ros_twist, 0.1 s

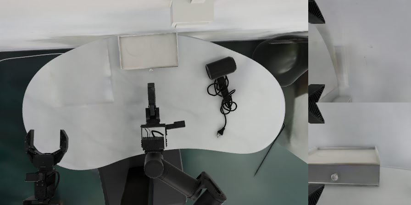R 481 -175 106, 95 -7 -30, -30 2 -95, 108. L 374 235 207, 96 -12 -25, -13 -99 -4, 108. Camera 570 -206 1166, -16 3 -99, -12 -99 -1

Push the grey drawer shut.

right_twist: {linear: {x: 0.000, y: 0.000, z: 0.000}, angular: {x: 0.00, y: 0.00, z: 0.00}}
right_gripper: {position: 0.108}
left_twist: {linear: {x: 0.000, y: 0.000, z: 0.000}, angular: {x: 0.00, y: 0.00, z: 0.00}}
left_gripper: {position: 0.108}
